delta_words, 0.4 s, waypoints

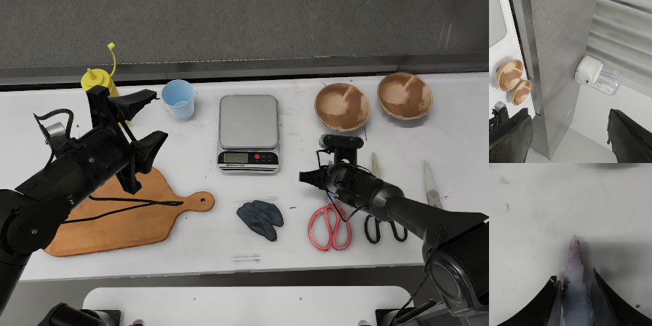R 186 843 324, 1 90 43, 100 2 -6, 22. L -135 486 279, 51 36 78, -7 -89 46, 59. Camera 863, -1 92 39, 100 1 0

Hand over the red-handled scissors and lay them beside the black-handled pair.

R left 2 down 3 away 2 ccw 3 tipright 1 close 22 L right 0 open 1
